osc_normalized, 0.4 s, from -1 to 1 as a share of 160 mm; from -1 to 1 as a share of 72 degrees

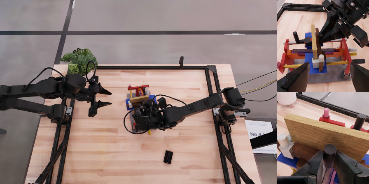R 44 -3 171, 73 46 -50, 53 -85 0, 13. L 22 152 280, 6 -85 -53, -100 -7 1, 45. Camera -303 8 1029, 43 1 -90, 1 -100 -1

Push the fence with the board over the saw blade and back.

[-0.223, -0.039, 0.000, 0.000, 0.000, 0.000, 1.00, 0.000, 0.000, 0.000, 0.000, 0.000, 0.000, -0.14]
